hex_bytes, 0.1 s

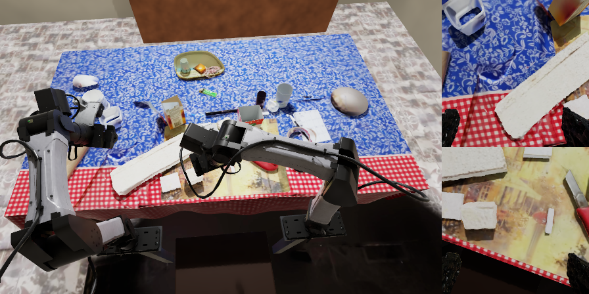R -34 684 340, -16 92 35, 92 0 40, 93. L -383 641 399, 4 88 47, 100 1 -10, 90. Camera 871, -1 87 49, 100 2 0

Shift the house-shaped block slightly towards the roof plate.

8247828868017FB7E40268008008008087FE7FB08A
